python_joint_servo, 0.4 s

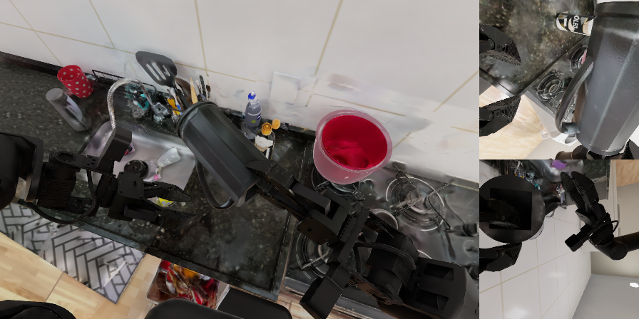R joints -9 -40 16 -141 25 -17 33, 342 45 430, 33 94 2, 6 -4 100, 22. L joints 57 72 67 -143 107 56 -13, 277 157 279, 23 -77 -60, -67 -57 47, 54. Camera 163 8 815, 44 14 -89, 31 -95 0
right.servo_j([-0.158, -0.700, 0.282, -2.458, 0.443, -0.296, 0.576])
right.gripper.move(0.022)
left.servo_j([0.993, 1.261, 1.165, -2.491, 1.864, 0.981, -0.221])
left.gripper.move(0.054)

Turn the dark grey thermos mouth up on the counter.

right.gripper.move(0.000)
left.servo_j([0.990, 1.252, 1.208, -2.609, 1.911, 0.993, -0.014])
left.gripper.move(0.055)
